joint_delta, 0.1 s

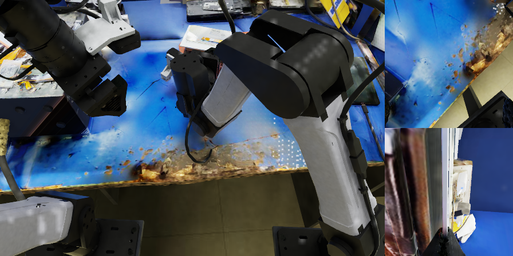R joints 44 131 56 64 58 -81, 441 -4 66, 96 -25 -9, 9 -1 100, 4. L joints -8 67 72 -84 10 36, 195 179 199, 16 -19 -97, -71 -71 2, 94. Camera -78 14 539, 53 4 -85, 5 -100 -2

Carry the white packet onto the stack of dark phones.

R499517488515499505496
